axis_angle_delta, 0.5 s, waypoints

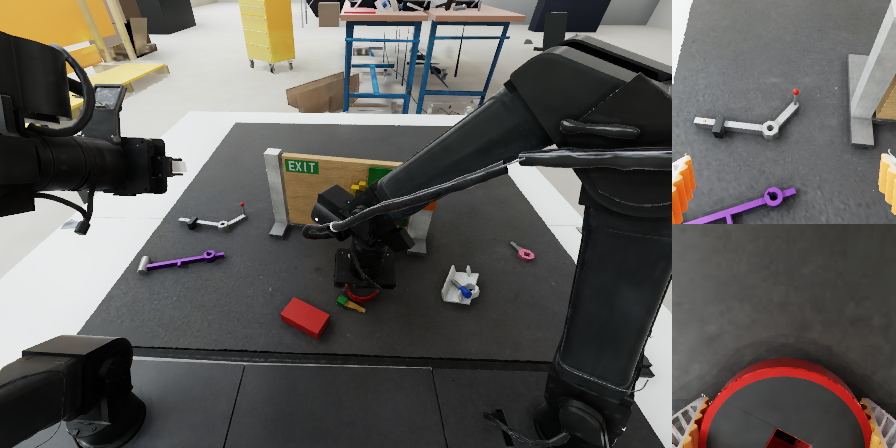R 248 -46 14, 26 0 -97, -3 -100 0, 60. L 265 274 267, 86 -4 -51, -5 -100 0, 72. Camera -123 -2 487, 76 2 -65, 2 -100 0

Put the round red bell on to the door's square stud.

right position: -0.4 2.3 5.1; rotation: 0.92 0.37 -0.12 11.0; gripper: 4.4
left position: 1.3 -13.5 2.2; rotation: -0.31 -0.41 -0.86 44.5; gripper: 8.4
